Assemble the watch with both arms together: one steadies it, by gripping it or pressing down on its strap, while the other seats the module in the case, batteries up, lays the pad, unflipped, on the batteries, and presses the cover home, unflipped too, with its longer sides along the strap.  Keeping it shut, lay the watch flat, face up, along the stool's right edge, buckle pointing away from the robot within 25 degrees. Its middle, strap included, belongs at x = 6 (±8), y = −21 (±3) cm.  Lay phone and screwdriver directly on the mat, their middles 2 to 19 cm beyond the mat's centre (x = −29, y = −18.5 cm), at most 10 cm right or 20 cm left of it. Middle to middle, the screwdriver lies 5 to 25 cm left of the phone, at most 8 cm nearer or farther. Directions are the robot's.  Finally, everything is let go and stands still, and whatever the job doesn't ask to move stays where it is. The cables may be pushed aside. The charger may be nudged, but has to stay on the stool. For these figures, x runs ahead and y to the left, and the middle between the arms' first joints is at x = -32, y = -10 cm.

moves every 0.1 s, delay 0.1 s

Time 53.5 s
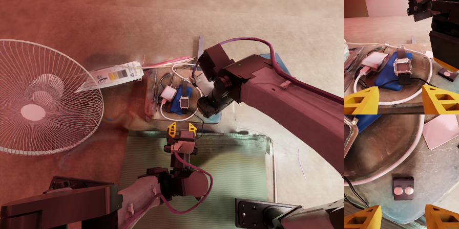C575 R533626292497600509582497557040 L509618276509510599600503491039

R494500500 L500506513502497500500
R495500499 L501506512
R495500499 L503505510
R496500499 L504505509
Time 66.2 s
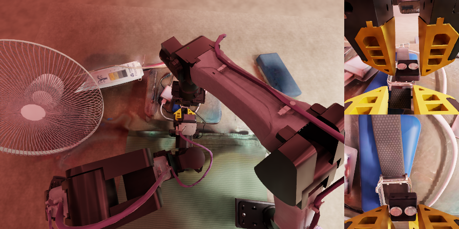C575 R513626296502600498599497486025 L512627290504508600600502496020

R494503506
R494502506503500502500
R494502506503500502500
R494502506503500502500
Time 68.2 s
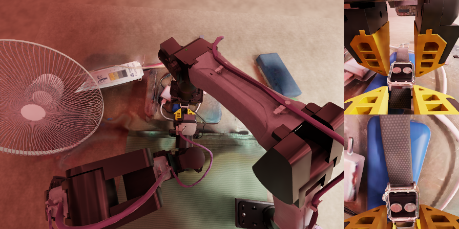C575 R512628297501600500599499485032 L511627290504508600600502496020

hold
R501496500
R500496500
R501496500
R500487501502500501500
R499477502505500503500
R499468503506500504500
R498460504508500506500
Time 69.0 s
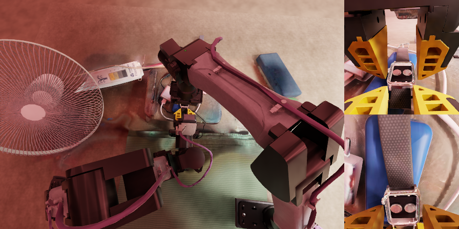C575 R512628297501600499599499485034 L511627290504508600600502496020

R498462504508500505500
R499467503507500504500
R500477502505500503500
R500482501503500502500
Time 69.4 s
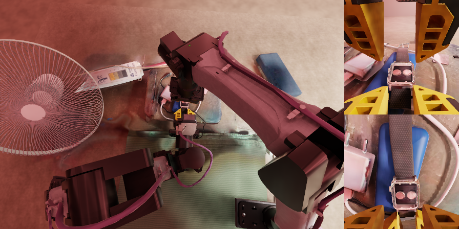C575 R511623298498600503599502485034 L511627290504508600600502496020

R500483501503500502500
R500483500503500502500
R500484501503500502500
R500487501503500502500
R500493500
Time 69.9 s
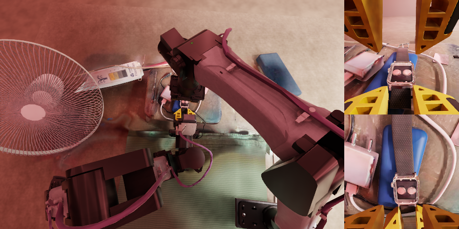C575 R511619299497600506599504486034 L511627290504508600600502496020

hold
R501505499
R501505499
R501505499
R501505499
R501505499
R501505499
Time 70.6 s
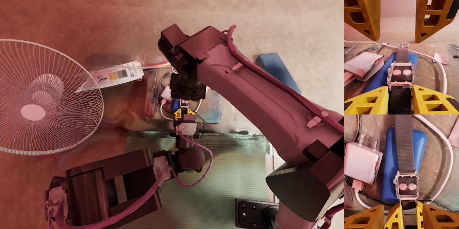C575 R511617299496600507599505486034 L511627290504508600600502496020

R500503500
R499502501
R499502501
R499501501
R504501505501492499500
R509502508501485498500
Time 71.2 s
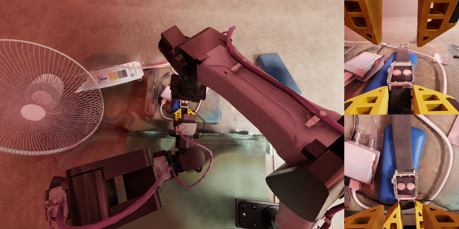C575 R511618298496600506599504486034 L511627290504508600600502496020

R514502511502478498500
R517502513502475497500
R520502514502473497500
R520502515503472497500
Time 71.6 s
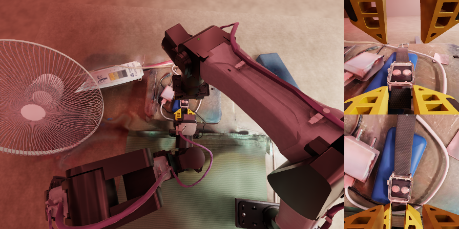C575 R514618300496600506600503504034 L511627290504508600600502496020

R519502514503471497495
R519502514503471497495
R519500515504471497495
R519500515504471497500
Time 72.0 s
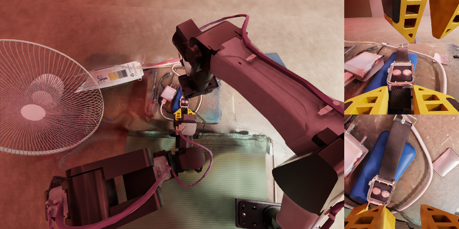C575 R520619302497600506595501530029 L511627290504508600600502496020

R519500516504471497500
R518498516505471497500
R519498517505471497500
R519499517505471497500
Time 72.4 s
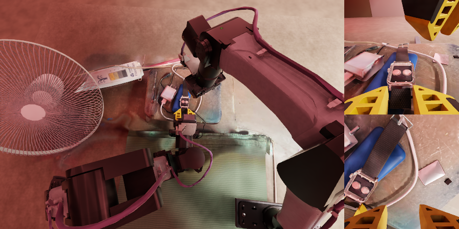C575 R525619305497600506585499553028 L511627290504508600600502496020

R519498517505471497500
R519499517505470497500
R519499517505470497495
R519499517505471497495
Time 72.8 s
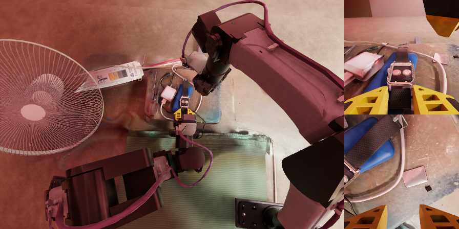C575 R530619308497600507567497574027 L511627290504508600600502496020

R519499516505471497500
R518500516505471498500
R516503515503473498500
R514506513502476498500
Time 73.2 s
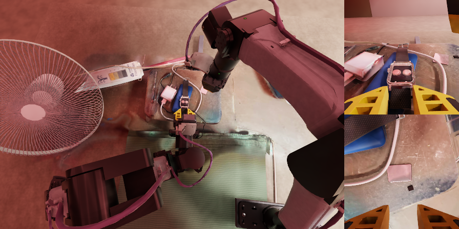C575 R536619311497600508546494589024 L511627290504508600600502496020

R510506511502483498500
R505509508501489498500
R503512507500494499500
R503515506499496499500
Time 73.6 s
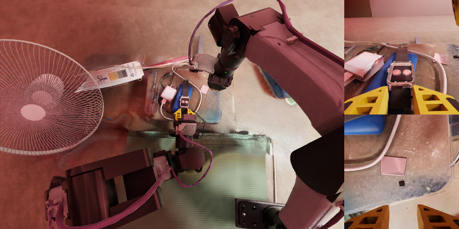C575 R538619312497600509532493595024 L511627290504508600600502496020

R503518506498498499500
R503520505497498498500
R503521505497499498500
R503516506
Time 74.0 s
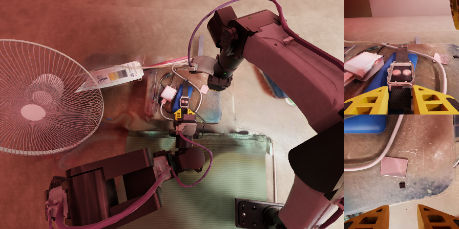C575 R538621312497600507530494595024 L511627290504508600600502496020

R503511507
R502508508
R502508508
R503508508
R502508508
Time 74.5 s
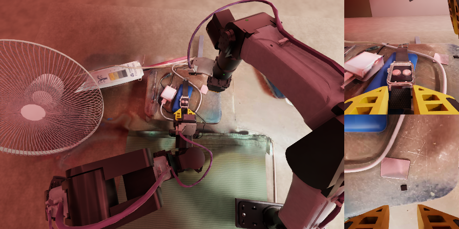C575 R538623312498600506530495595024 L511627290504508600600502496020

R502507507
R502503505
R501500504
R500498503
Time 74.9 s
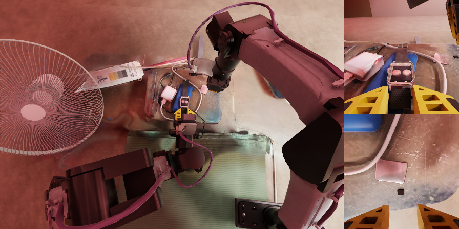C575 R539625313498600505529495596024 L511627290504508600600502496020

hold
hold
R500501498
R500501498
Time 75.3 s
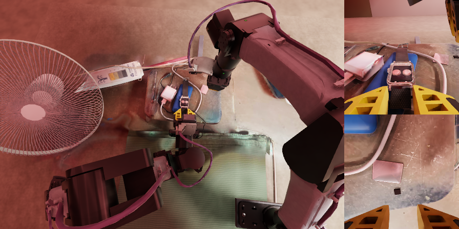C575 R539625314498600507529494596024 L511627290504508600600502496020

R500502498
R500501498
R501501498
R500501499
R500501499
R502506498498496499500
R504511497497491499500
R504516496496491498500
R504517495496493498500
R504515495496496499500
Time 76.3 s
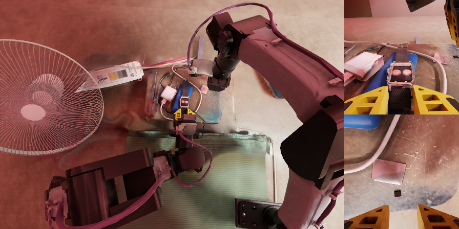C575 R539627314499600505523496597024 L511627290504508600600502496020

R503514495496498499500
R503513495496499499500
R502513495496499499500
R502510496497499499500
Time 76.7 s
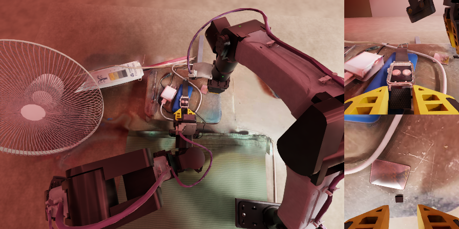C575 R540631313500600502521498598024 L511627290504508600600502496020

R502509496
R502509496497500499500
R502509495
R502508495497500499500
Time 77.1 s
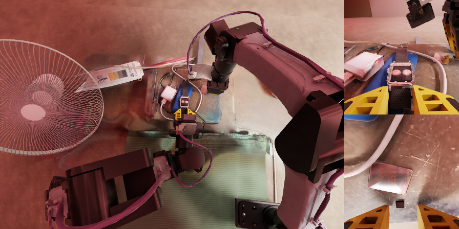C575 R540633313500600501521499598024 L511627290504508600600502496020

R502505496
R502504496
R502504496
R502504496
R502504496
R502503496
R502503496
R502503496
R501503496
R501503496
R501503496
R501503496
R501503496498500500495
R501503497498500500495
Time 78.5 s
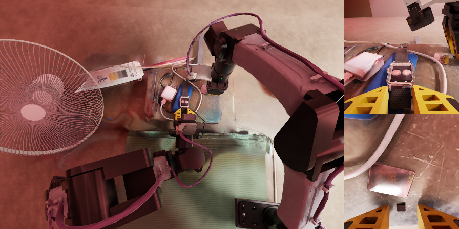C575 R540633313501600500521500598023 L511627290504508600600502496020

R501503496498500500494
R501503496498500500494
R501503496498500500494
R501503496498500500494
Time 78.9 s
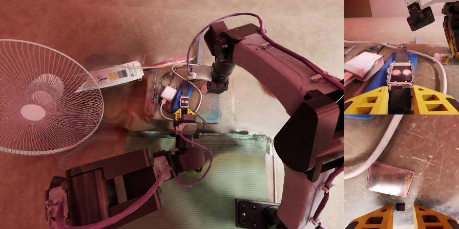C575 R540633313501600500521500598015 L511627290504508600600502496020

R501503496498500500495
R501503496498500500495
R501503496
R500503496
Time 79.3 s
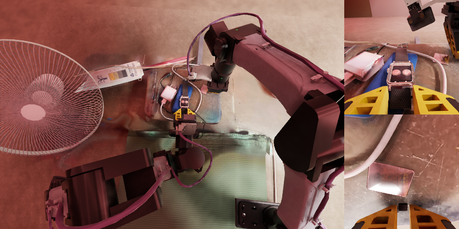C575 R540633313501600500521500598008 L511627290504508600600502496020

R500503497
R500503497
R500493498501500501500
R499484500503500502500
R499475502505500502500
R498466503507500503500
R497457505509500504500
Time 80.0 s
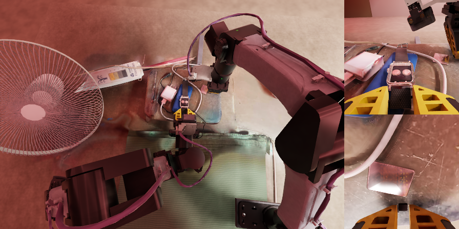C575 R541633312500600501521499598008 L511627290504508600600502496020

R497448507511500504500
R495449510511500504500
R495455509510499504500
R496461507509499503500
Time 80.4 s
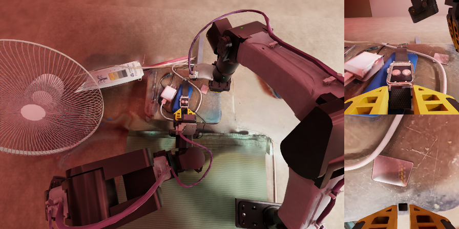C575 R541630312500600503521497598008 L511627290504508600600502496020

R496464507508500503500
R496464507508500503500
R496464507508500503500
R496467507508500503500
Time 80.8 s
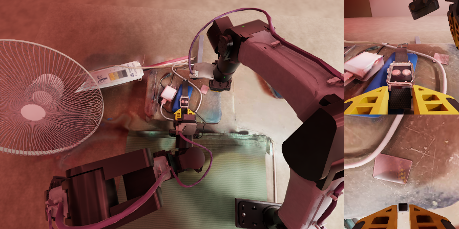C575 R541628312499600504521496598008 L511627290504508600600502496020

R496474507506500503500
R497485505504500502500
R498497502
R499504499
